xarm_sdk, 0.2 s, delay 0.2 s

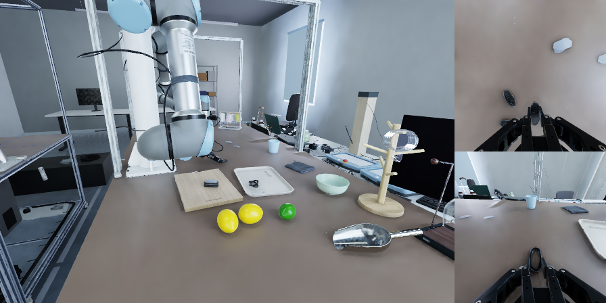R 383 -64 16, 81 13 -57, 15 -99 0, 29. L 390 367 51, 0 0 -100, 43 -90 0, 21. Camera 49 -1247 464, 29 91 -31, 95 -31 0
right.set_servo_cartesian([383.1, -64.4, 16.1, -179.7, -55.2, 8.6])
right.set_gripper_position(284)
left.set_servo_cartesian([390.2, 367.2, 51.1, 180.0, 0.1, 25.2])
left.set_gripper_position(206)

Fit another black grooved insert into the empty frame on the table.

right.set_servo_cartesian([382.9, -64.2, 16.2, -179.6, -55.2, 8.6])
right.set_gripper_position(1)
left.set_servo_cartesian([391.5, 366.4, 63.2, 179.9, 0.1, 25.2])
left.set_gripper_position(1)
